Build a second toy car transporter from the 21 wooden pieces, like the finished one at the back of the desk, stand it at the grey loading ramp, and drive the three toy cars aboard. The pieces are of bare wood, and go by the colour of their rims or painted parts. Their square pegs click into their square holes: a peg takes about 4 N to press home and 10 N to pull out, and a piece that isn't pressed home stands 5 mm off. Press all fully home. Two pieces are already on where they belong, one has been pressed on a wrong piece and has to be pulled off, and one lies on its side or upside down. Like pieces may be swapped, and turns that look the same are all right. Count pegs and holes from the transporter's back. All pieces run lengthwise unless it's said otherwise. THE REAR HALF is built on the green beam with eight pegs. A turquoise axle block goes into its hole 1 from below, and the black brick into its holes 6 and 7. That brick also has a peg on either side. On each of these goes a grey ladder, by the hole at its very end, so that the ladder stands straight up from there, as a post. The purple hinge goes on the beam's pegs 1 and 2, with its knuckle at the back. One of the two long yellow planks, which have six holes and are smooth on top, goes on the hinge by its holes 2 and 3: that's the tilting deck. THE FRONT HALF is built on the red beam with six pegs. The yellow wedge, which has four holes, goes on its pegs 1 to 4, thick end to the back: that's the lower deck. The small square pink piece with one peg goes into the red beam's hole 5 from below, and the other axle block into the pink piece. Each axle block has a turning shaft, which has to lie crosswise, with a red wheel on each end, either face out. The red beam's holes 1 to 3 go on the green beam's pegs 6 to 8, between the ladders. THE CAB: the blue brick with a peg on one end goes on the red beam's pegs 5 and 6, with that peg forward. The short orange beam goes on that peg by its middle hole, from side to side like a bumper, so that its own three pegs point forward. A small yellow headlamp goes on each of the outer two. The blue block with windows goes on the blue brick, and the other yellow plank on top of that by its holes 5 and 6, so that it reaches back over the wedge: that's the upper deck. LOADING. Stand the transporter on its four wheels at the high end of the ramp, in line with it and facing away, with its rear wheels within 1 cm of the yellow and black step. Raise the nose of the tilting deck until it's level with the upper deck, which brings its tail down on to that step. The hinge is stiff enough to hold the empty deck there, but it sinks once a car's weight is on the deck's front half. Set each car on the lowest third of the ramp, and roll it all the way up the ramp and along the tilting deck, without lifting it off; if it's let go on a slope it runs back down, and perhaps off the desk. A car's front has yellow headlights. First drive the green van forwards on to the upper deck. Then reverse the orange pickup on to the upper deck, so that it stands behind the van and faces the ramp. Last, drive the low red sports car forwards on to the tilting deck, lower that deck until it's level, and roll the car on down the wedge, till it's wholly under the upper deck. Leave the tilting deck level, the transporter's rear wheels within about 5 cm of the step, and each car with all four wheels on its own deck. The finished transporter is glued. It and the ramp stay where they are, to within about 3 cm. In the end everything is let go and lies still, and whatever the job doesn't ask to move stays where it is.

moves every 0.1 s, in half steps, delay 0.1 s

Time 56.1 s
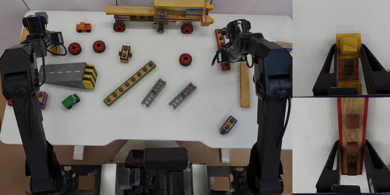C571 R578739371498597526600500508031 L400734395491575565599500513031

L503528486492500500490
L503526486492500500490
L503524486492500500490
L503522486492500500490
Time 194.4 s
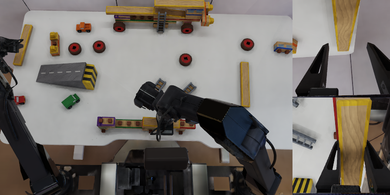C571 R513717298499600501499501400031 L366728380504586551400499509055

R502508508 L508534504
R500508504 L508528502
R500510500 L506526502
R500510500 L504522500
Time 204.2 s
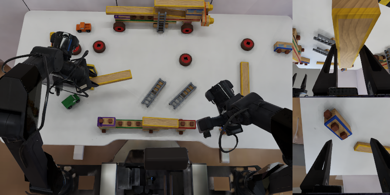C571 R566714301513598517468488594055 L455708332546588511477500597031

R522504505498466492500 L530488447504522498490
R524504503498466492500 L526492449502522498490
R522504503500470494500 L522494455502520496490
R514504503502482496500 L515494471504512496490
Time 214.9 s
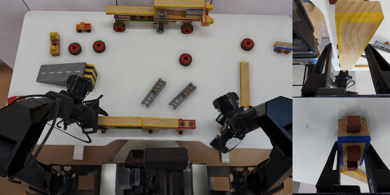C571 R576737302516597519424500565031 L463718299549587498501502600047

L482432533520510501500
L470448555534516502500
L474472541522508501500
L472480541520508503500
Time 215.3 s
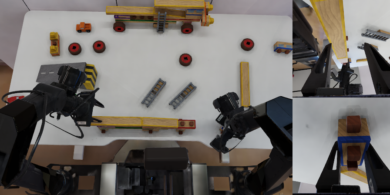C571 R576737302516597519424500565031 L460709305548588505509490599047

L464482550528516507500
L457482564534518510500
L457486564534516510500
L455490564532516511495
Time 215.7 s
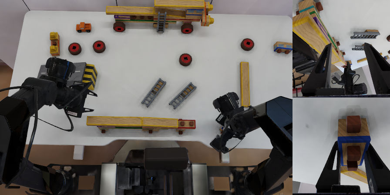C571 R576737302516597519424500565031 L453705315545588516523472593047

L455492562532516511495
L455494564531516513500
L455496564531516515500
L455496564529516517500
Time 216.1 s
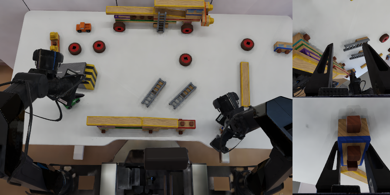C571 R576737302516597519424500565031 L445704326540587529538455581043

L453498564529516519500
L453500564529516519500
L453502564527514521500
L453506562527514523500
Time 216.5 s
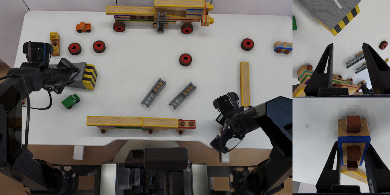C571 R576737302516597519424500565031 L436704339533584542555446564043

L455506562527514523500
L453508562525514525500
L453510562523514527500
L453512564523512527500
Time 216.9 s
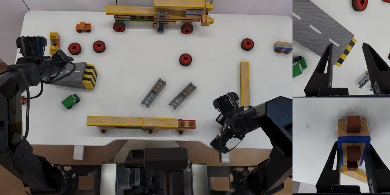C571 R576737302516597519424500565031 L428705351524580554571447547043

L453514562523512527500
L453516562521512529500
L453516562519512531500
L453518562519510533500
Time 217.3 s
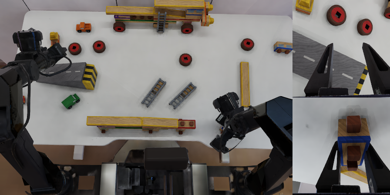C571 R576737302516597519424500565031 L419707363514575565585458531043

L453520562519510533500
L472516539509506518500
L470518539509504518500
L464518548513506529500
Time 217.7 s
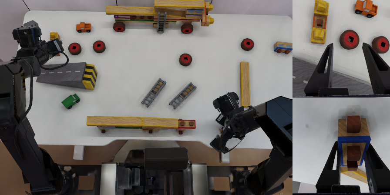C571 R576737302516597519424500565031 L412711373504570571594472521043

L470514537509504520500
L477520531505504516500
L475514533507504518500
L472514537509504518500
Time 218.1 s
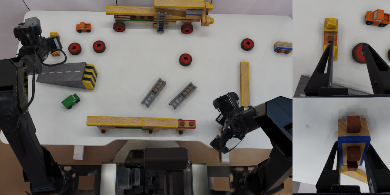C571 R576737302516597519424500565031 L407713380497565576598486516043

L479516525505502514500
L483516517504500510500
L489514514504500508500
L491516512
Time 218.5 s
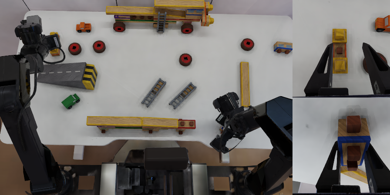C571 R576737302516597519424500565031 L404717385492562578599494514043

L492514510502502504500
L492512508502502506500
L490510508
L492512508502500504500
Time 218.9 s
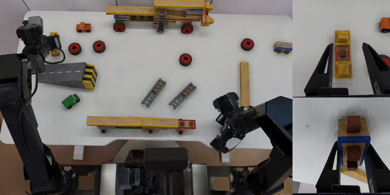C571 R576737302516597519424500565031 L402719386491561578599498513043

L494508506
L496504504
hold
L498498502
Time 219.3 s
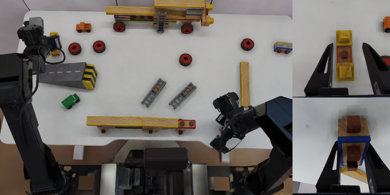C571 R576737302516597519424500565031 L402721387490561579599499513043

L498498502
L498498502
hold
L498524500
L498548498
L500550494
L500550490494500502500
L500538496
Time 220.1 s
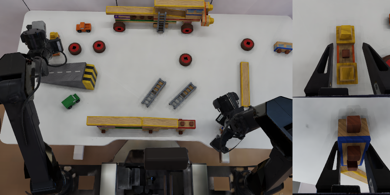C571 R576737302516597519424500565031 L401727387490560579599499513043

L502536498
L504538496
L504530496
L504522496
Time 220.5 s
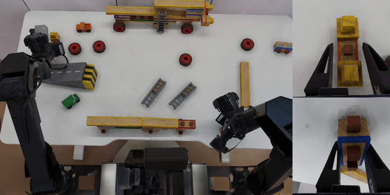C571 R576737302516597519424500565031 L401733387489560579599500513043

L502518496
L502520496
L504516498
L504516498
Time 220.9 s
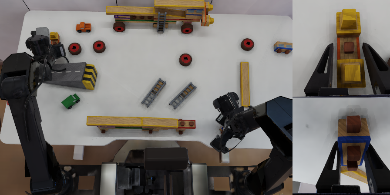C571 R576737302516597519424500565031 L401736387489560579599500513042

L502514498
L502512498498500500460
L504506498498500500460
L504502498500500500470
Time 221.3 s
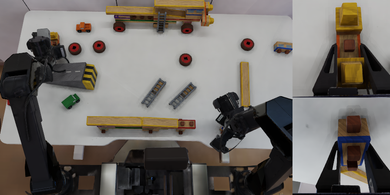C571 R576737302516597519424500565031 L401738387489560579599500514031

L502502498500500500470
L502502498500500500470
L502502498
L502502498
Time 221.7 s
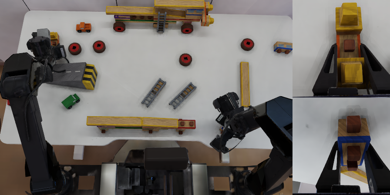C571 R576737302516597519424500565031 L401738387489560579599501514031

hold
hold
R494472504502502502490 L502488498
R490444510504502504490 L504472496
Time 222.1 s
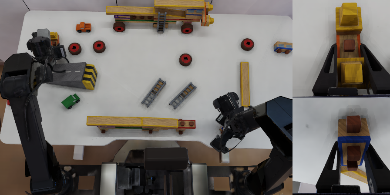C571 R576737301517597518424501565031 L401738387488560579599501514031

R464444536511506515490 L504464496
R445460556517512525490 L504458502
R448480548513510523490 L504462504
R448486544511508521490 L510466496502500498490
